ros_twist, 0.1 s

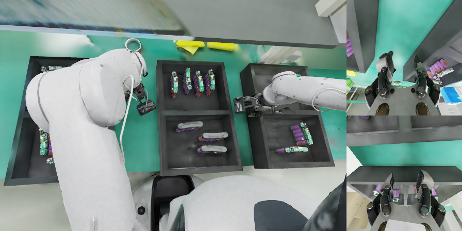R 414 -294 153, 0 0 -100, 100 -1 0, 61. L 471 255 156, 1 0 -100, -48 88 0, 50. Camera 159 204 927, 28 -16 -95, -5 -99 15

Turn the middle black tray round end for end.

right_twist: {linear: {x: -0.001, y: 0.122, z: -0.009}, angular: {x: 0.02, y: 0.00, z: -0.03}}
right_gripper: {position: 0.062}
left_twist: {linear: {x: 0.028, y: -0.134, z: -0.006}, angular: {x: -0.01, y: -0.02, z: -0.50}}
left_gripper: {position: 0.050}
